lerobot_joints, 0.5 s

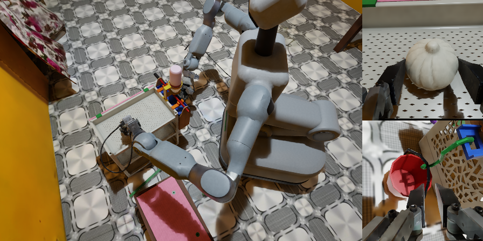R joints 14 39 -103 96 4 16 -3, 351 -84 179, 10 70 -71, 75 41 52, 15. L joints 6 -19 43 -94 -66 17 20, 595 226 411, 60 -57 -55, -69 -73 0, 59. Camera 208 707 1366, 9 -49 -87, -98 -18 0
{"right_j1.pos": 13.7, "right_j2.pos": 39.1, "right_j3.pos": -103.3, "right_j4.pos": 95.9, "right_j5.pos": 3.7, "right_j6.pos": 15.8, "right_j7.pos": -3.0, "right_grip.pos": 15, "left_j1.pos": 5.8, "left_j2.pos": -18.9, "left_j3.pos": 43.1, "left_j4.pos": -94.4, "left_j5.pos": -66.5, "left_j6.pos": 17.5, "left_j7.pos": 19.8, "left_grip.pos": 58}

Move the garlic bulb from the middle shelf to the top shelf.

{"right_j1.pos": 13.7, "right_j2.pos": 39.1, "right_j3.pos": -103.3, "right_j4.pos": 96.0, "right_j5.pos": 3.7, "right_j6.pos": 15.8, "right_j7.pos": -3.0, "right_grip.pos": 15, "left_j1.pos": 6.3, "left_j2.pos": -19.2, "left_j3.pos": 43.6, "left_j4.pos": -93.9, "left_j5.pos": -66.1, "left_j6.pos": 16.7, "left_j7.pos": 19.9, "left_grip.pos": 19}
